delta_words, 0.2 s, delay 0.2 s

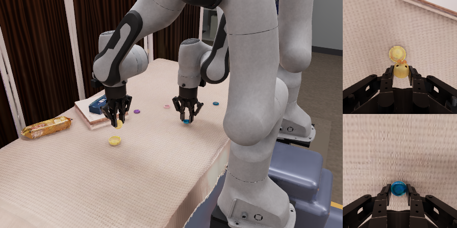R 71 681 1140, -1 100 -1, 89 0 -46, 27. L -193 612 1000, -1 100 -1, 64 1 77, 27. Camera 715, 0 50 86, 100 -1 0

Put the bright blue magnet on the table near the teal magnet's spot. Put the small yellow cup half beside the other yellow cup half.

R right 2 down 9 near 1 tipaway 1 close 27 L left 20 down 30 away 3 ccw 2 close 27
